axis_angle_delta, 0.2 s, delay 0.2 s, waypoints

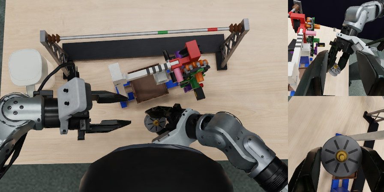R 183 -2 123, 15 69 -71, 73 41 55, 46. L 184 57 267, 8 -96 -28, -98 -13 18, 37. Camera 109 20 821, 18 0 -98, 2 -100 0

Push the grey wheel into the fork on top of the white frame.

right position: 0.2 0.0 0.1; rotation: 0.00 0.33 -0.94 0.2; gripper: 0.0
left position: -1.3 0.3 -4.3; rotation: -0.40 0.79 0.47 19.7; gripper: 3.8
